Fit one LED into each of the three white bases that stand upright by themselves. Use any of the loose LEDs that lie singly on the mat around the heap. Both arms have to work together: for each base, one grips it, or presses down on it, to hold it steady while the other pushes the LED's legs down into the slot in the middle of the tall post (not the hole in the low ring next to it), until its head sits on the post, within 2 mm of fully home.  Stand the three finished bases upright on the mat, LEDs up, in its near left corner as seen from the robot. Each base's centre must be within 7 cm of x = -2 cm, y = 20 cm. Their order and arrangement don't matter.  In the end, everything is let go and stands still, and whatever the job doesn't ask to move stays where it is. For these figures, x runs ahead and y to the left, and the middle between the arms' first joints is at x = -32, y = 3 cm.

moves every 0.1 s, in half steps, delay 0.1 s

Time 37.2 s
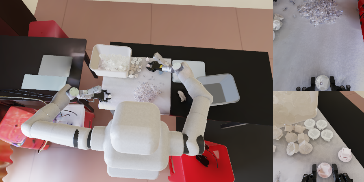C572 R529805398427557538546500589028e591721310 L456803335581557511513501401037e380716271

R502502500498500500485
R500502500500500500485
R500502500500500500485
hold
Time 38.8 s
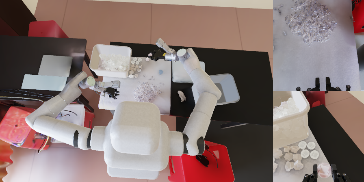C572 R531776409428558537546500589028e595707313 L477788337561579497497499400012e385719283

R493448537 L581480533503514514500e561546577
R496462526 L578482539503514514500
R496468520 L572486546503514514500
R497478514 L568488548505514516500
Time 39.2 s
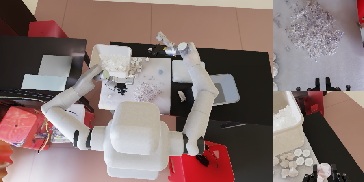C572 R531770414427558537546501589028e591706315 L491788344550586493488499401012e398726298

R497482510 L565490551505514516500
R497486506 L563492553503514516500
R496490504 L559494555503514516500e583458579
R496492504 L557496555506514518500e585448573
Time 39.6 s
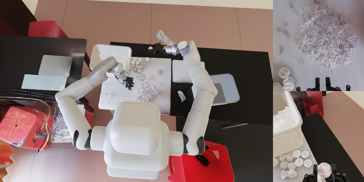C572 R531769415427558538546500589028e591705316 L502788354538592491480499402012e414723313

R496492502 L553498560508514519500
R498494502 L555498557508514517500
R498494502 L555502555505512516500
R500498502 L555506553506512518500e607452535
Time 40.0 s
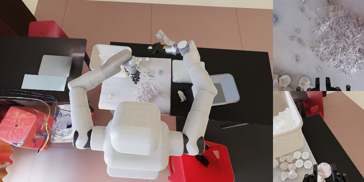C572 R530768415427557538546500589028e590705316 L511790365525597493472500404012e432716323

L550506548505512516500e605452527
L533498537507508511500
L524508522505504508500
L521518514503506506500
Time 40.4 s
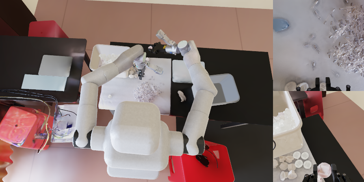C572 R530768415427557538546500589028e590705316 L518792373516599495467501406012e448711327

L523520510500506504500
L519516506500504504500e544488498
L516512503e536484499
L511506509502504504500
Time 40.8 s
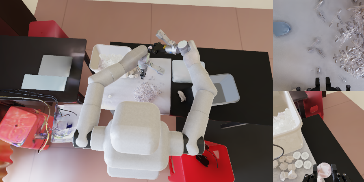C572 R530768415427557538546500589028e590705316 L521797375512599496464500407012e456711327

L508506503
L508508497
L506510495500504500500
L508510497
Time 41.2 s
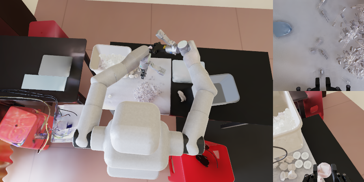C572 R530768415427557538546500589028e590705316 L521799376510599496463500407012e460710326

L510506495
L508502495
L506498497e508490501
L506496497e508490501
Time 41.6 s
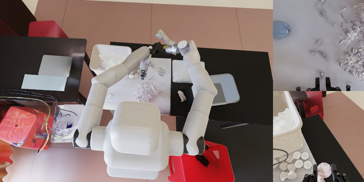C572 R530768415427557538546500589028e590705316 L522801375510599496463500407012e461711326

L504494502
L506496497
L506498495
L502498496
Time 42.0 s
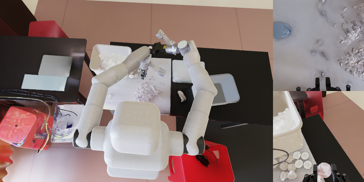C572 R530768415427557538546500589028e590705316 L522800375510599496462501407012e461710326

L500500500
hold
hold
hold
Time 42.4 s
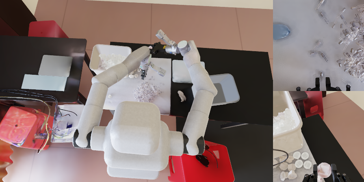C572 R530768415427557538546500589028e590705316 L522800375510599496462500407012e461710326

hold
L504504500
L506508499500500502500
L506512497
L504512496
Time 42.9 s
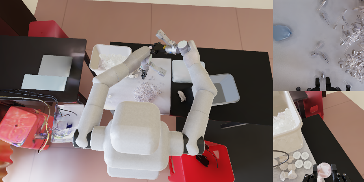C572 R530768415427557538546500589028e590705316 L523801375510599496462501407012e463710326

L502512498
L504514500
L506516497
L504512498
